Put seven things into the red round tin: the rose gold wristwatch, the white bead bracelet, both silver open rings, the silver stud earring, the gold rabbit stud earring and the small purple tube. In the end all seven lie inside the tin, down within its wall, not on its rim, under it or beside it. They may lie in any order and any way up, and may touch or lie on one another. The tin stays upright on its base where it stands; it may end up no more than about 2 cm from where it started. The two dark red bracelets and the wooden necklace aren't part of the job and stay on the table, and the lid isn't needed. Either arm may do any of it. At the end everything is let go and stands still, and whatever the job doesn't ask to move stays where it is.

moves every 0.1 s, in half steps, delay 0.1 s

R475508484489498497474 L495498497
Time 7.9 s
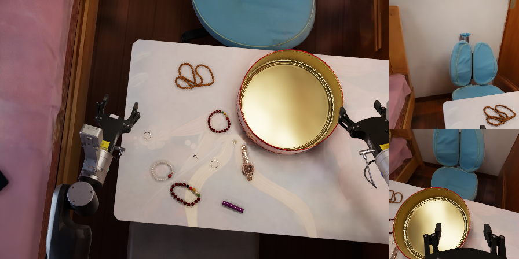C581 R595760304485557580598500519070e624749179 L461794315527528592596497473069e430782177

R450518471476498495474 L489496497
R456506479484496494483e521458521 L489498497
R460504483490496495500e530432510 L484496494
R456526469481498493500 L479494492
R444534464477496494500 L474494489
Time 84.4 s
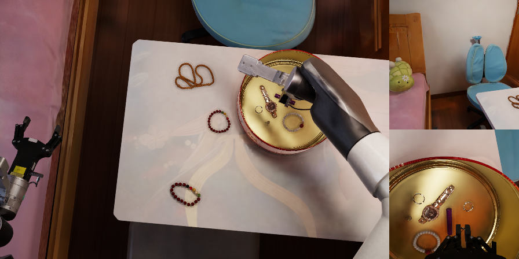C581 R566814328501597524543478588007e595709251 L417781299527528592596497473069e415768161

R515524508
R513520509
R510520505
R507518502
R504516501e502520499
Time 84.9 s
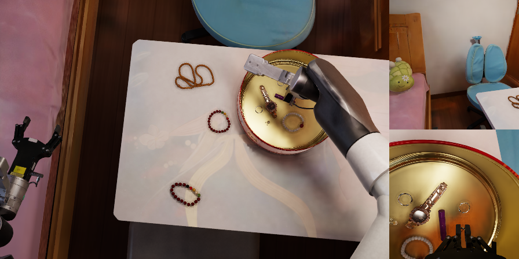C581 R570820330501597525544477587006e595714251 L417781299527528592596497473069e415768161

R504514501e504520499
R504514499
R504514501
R502510501
R500504500
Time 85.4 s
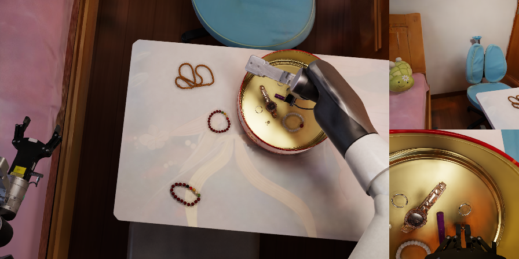C581 R571823330501597524544478587006e595718251 L417781299527528592596497473069e415768161

R498500501
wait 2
R501498502500500500516
R501496502500500500516
R500498500500500500513
hold
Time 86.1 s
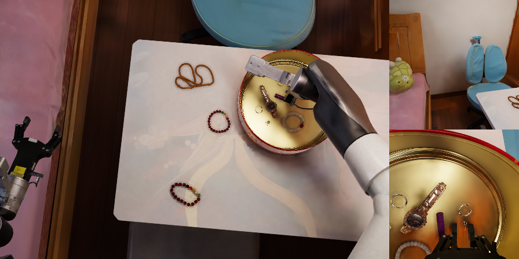C581 R571824330501597524544478587020e595718252 L417781299527528592596497473069e415768161

hold
hold
hold
R500466500500500500519
R500434500500500500519
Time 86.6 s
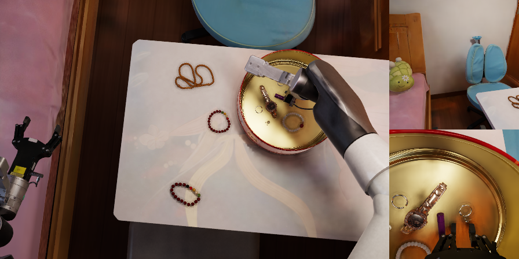C581 R571823330501597524543478587024e595717251 L417781299527528592596497473069e415768161

R501406502502500499512
R501398498
R501406489
R503420480
R500440471e533474470
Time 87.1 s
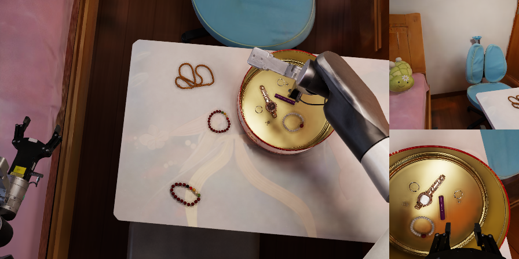C581 R570802328502597524543478587039e600705247 L417781299527528592596497473069e415768161

R501452466e533482470
R496466464
R497472468
R497482476
R498488486
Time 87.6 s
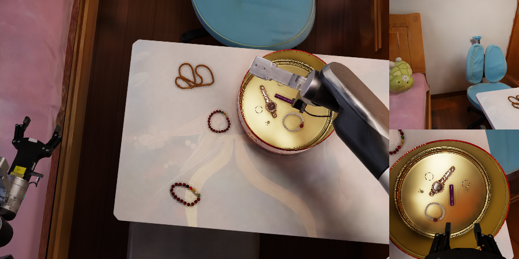C581 R570792319502597524543477587039e607700240 L417781299527528592596497473069e415768161

R499492488
R499492488
R500494492
R499496498
Re496490501
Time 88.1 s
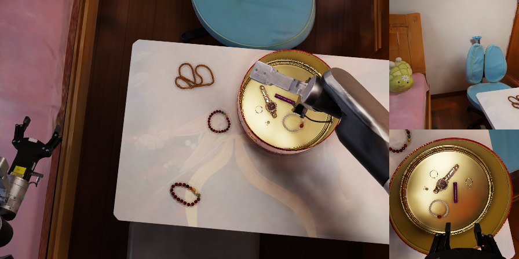C581 R570791317502597524543477587039e609699238 L417781299527528592596497473069e415768161

Re496490501
hold
hold
hold
hold
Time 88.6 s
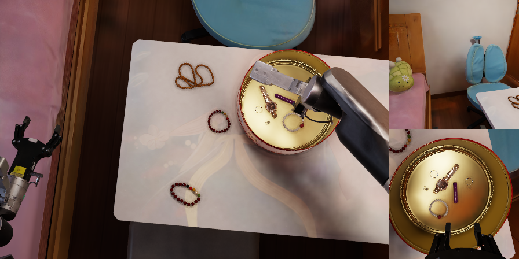C581 R570790317502597524543477587039e608698238 L417781299527528592596497473069e415768161

hold
hold
hold
hold
hold
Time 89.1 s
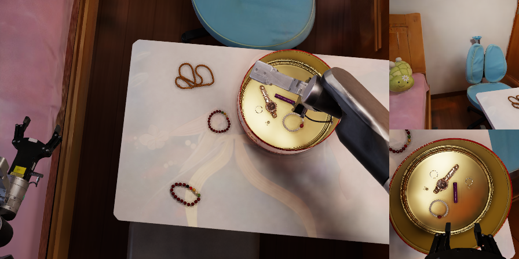C581 R570790317502597524543478587039e608698238 L417781299527528592596497473069e415768161

hold
hold
hold
hold
hold
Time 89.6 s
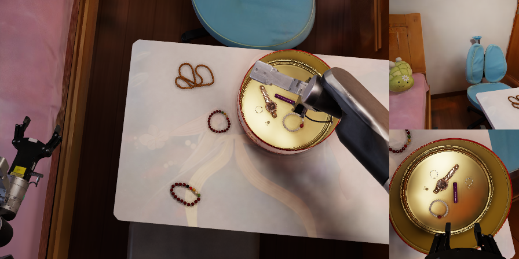C581 R570790317502597524543478587039e608698238 L417781299527528592596497473069e415768161

done
